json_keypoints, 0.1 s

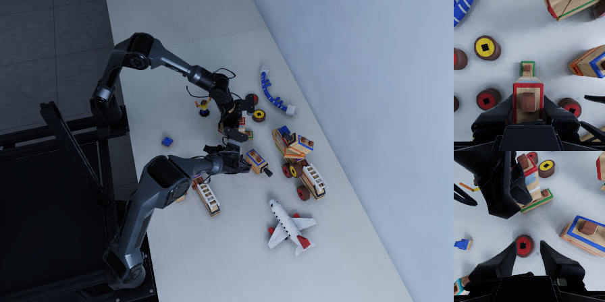R 366 20 52, 13 60 -79, 80 -53 -27, 45. L 424 123 56, 24 -5 -97, -26 -97 -1, 31. Camera 180 -662 1129, 15 54 -83, 97 -26 0
{"right": {"points": [349.9, -52.2, 146.2, 339.9, 37.6, 60.8, 392.1, 3.0, 43.1]}, "left": {"points": [394.8, 129.4, 172.1, 417.1, 98.2, 55.6, 430.2, 147.6, 56.1]}}

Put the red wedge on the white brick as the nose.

{"right": {"points": [350.0, -52.0, 146.4, 339.8, 37.7, 60.9, 392.3, 3.0, 43.2]}, "left": {"points": [395.2, 131.2, 170.2, 418.9, 104.6, 53.9, 429.0, 143.5, 54.0]}}
